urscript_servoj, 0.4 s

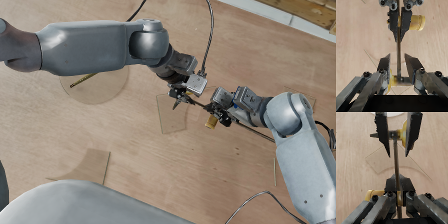R joints -41 66 -16 73 -10 -17 -54, 417 7 118, 5 59 -81, 100 -7 0, 7. L joints 10 -53 61 -77 -20 19 42, 423 46 137, -3 -46 -89, -100 7 0, 25. Camera 111 4 1199, 23 9 -97, 37 -93 0
servoj([-0.7172, 1.1579, -0.2876, 1.2780, -0.1686, -0.2969, -0.9476]) # right
rq_move(237) # right
servoj([0.1815, -0.9322, 1.0620, -1.3356, -0.3450, 0.3247, 0.7304]) # left
rq_move(192) # left

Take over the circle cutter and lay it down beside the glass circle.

rq_move(255) # right
servoj([0.1984, -0.9599, 1.0671, -1.3006, -0.3412, 0.3148, 0.7169]) # left
